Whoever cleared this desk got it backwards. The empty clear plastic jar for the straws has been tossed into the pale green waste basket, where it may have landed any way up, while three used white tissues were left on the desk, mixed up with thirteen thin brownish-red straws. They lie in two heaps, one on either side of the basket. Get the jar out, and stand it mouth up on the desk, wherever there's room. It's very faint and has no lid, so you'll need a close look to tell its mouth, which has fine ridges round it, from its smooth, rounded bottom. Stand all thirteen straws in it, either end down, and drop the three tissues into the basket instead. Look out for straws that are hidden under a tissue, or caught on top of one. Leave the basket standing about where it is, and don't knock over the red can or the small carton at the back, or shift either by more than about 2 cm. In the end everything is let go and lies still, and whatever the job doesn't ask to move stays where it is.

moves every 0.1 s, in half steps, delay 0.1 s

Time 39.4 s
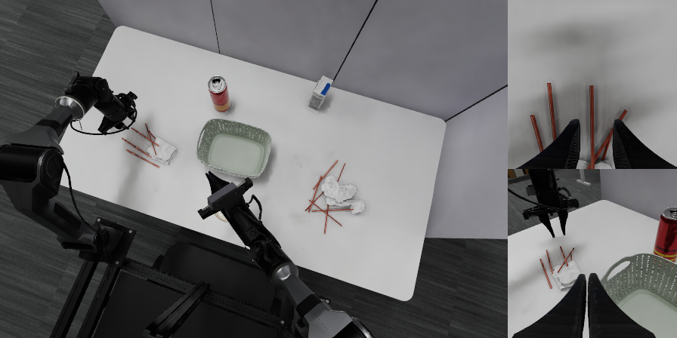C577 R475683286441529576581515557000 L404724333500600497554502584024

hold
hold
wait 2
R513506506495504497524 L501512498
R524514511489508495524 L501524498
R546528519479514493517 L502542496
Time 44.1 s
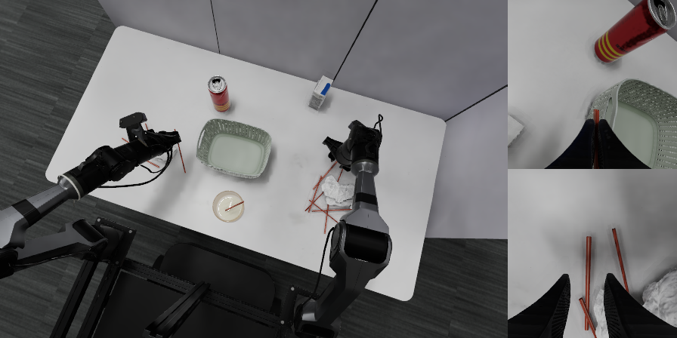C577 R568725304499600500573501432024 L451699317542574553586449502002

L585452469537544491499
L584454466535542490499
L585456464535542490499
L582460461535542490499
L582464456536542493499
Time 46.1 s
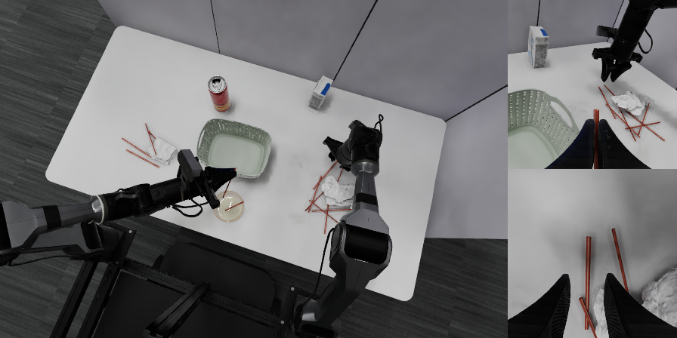C577 R569724304499600500573501432024 L493684289587534536547468418002

L514480484510506493499
L512482488510506493499
L510484493507504494499
L505486498504502495499
L505486498504502495499
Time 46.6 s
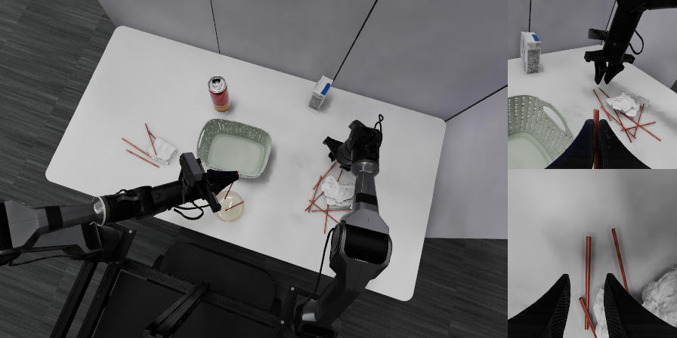C577 R569724304499600500573501432024 L494683287588532535544470415002

L505486498504502495499
L505486498504502495499
L505488498
L503490497
L503492499
L502494501
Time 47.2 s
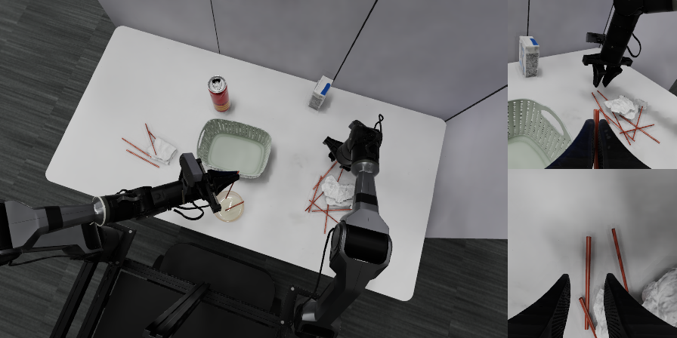C577 R569724304499600500573501432024 L495682286589530534543471415002

L502496501
hold
L502496501
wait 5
R500512500498500499500 L507502490503504503499
R500524500496502500500 L515504483506508507499
R498544499495504502500 L529512465513516515499
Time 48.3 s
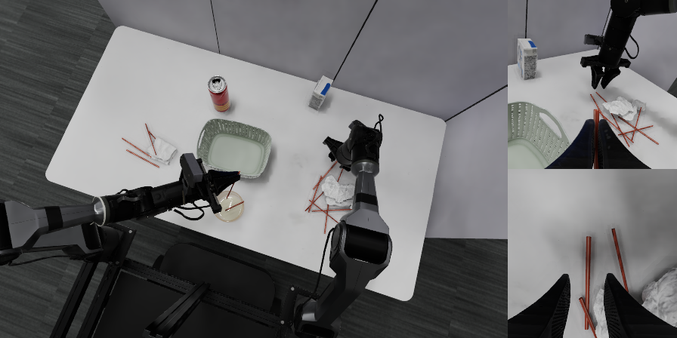C577 R569725304499600500573501432024 L496681286589529534542472414002

R496564498493504501500 L538522451519524522499
R498568499493504501500 L533544447520524524499
R498568499 L523560451517520521499
R500556500 L503576464510514516499
R499548502 L489582477505506509499
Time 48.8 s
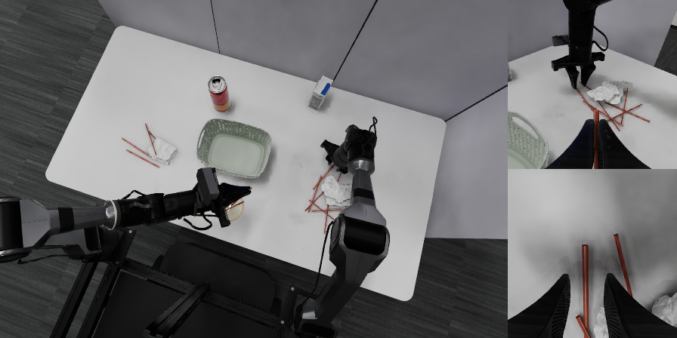C577 R568734303498600496572499430024 L503686276590535524530487406002

R499538502 L476582485
R499530502 L472576485
R500522500 L477554492
R500520500 L477544494497500501499
R500520500 L477540494
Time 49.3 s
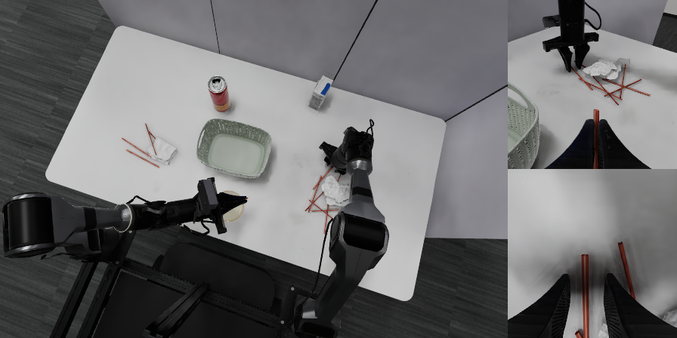C577 R568737303498600496572499430024 L499699273590537522528489405002

R500520500 L475540493
R500520500 L480534495
R500520500 L482528496
R500518500 L482524496
R500518500 L480524495
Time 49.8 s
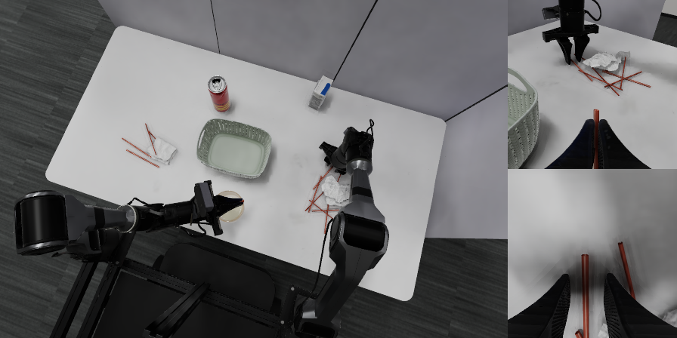C577 R568737303498600496572499430024 L497704272590536522528489405002

R500518500 L480524495
R500518500 L484522497
R500518500 L485520495
R500518500 L485520495
R500518500 L486518496498500504523
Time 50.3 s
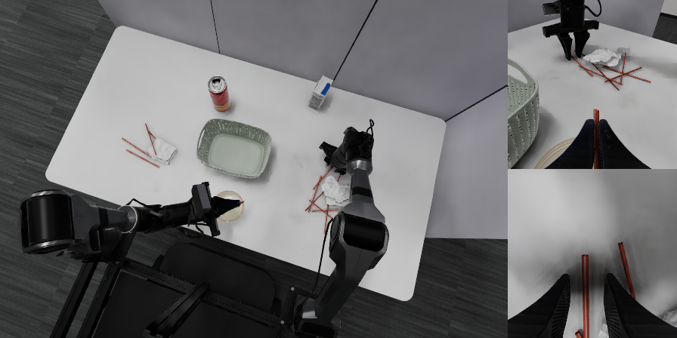C577 R568737303498600496572499430024 L495706271591536522528489405002

R500518500 L488516497498500504523
R498518499 L490512498498500504516
R498518499 L490512498
R500518500 L490512498
R501518498 L490512498
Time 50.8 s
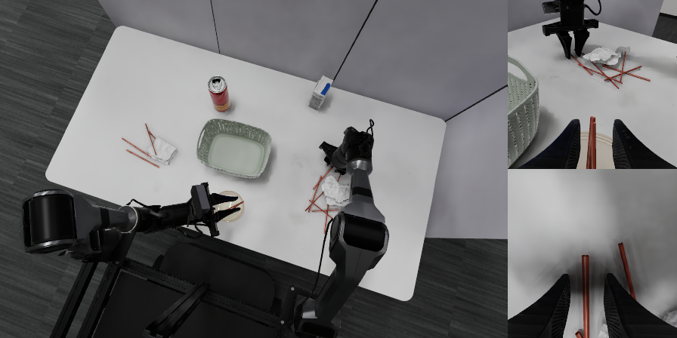C577 R568737303498600496572499430024 L494706271591536522528489405023

R501518498 L494510499
R498518499 L496506498
R498518499
R499518497
R501518498
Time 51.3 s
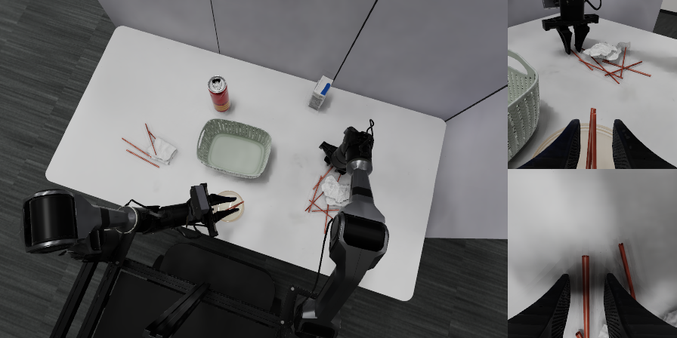C577 R568737303498600497572499430024 L493708271590538522528489405023

R501518498
R499516497498500499494 L494486499
R498516499498500499494 L487474499
R499516497498500499490 L472458509497494503500
R501516494497500501493 L458450520490488507500
R503516493497500501493 L450468545483478512500
R504516491 L447492566478470519500
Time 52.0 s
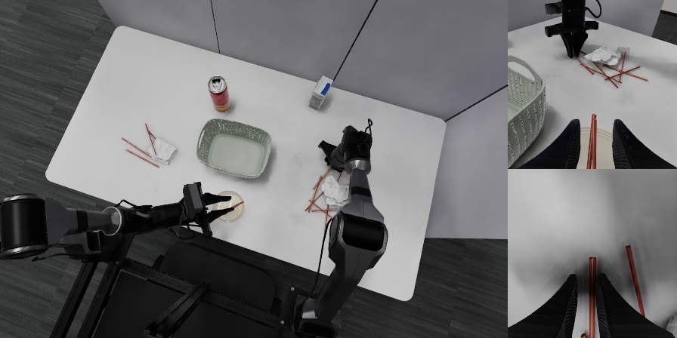C577 R568737304498600498572500430012 L489702271589539523530487406023

R502516490 L447512577474466519500
R502516490 L451516579474464519500
R502516490496500500492 L451512577473462516500
R502516490496500500492 L450508574475464515500
R501516489 L445508572474462514500
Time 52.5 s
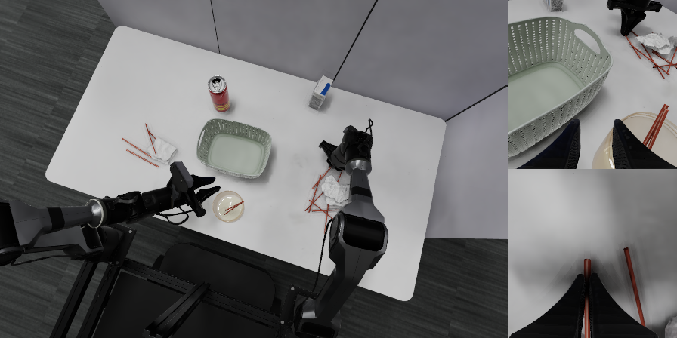C577 R568737304499600499572500430002 L479705285577554534552478418023

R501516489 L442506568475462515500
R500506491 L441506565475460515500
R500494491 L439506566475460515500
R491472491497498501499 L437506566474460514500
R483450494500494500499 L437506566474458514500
